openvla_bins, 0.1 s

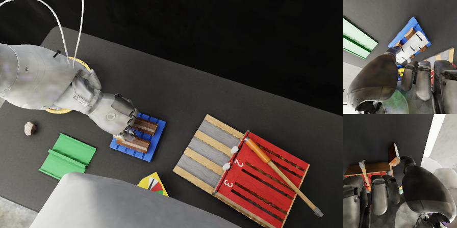R 334 329 654, -1 36 93, 24 91 -35, 50, tips -49 -67 197, -47 -128 196, -21 -78 98, -2 -81 93, 17 -87 81. L -136 38 796, 9 16 98, 94 32 -13, 35, tips -46 78 196, -46 123 195, -19 78 100, 0 81 94, 19 84 83. Camera 842, 0 -36 -93

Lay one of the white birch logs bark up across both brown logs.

128 128 128 128 128 128 141 128 128 128 128 128 128 128 128 128 128 128 128 128 128 128 128 129 131 128 128 128 49 128 128 128 128 128 128 128 128 128 128 128 128 128 128 128
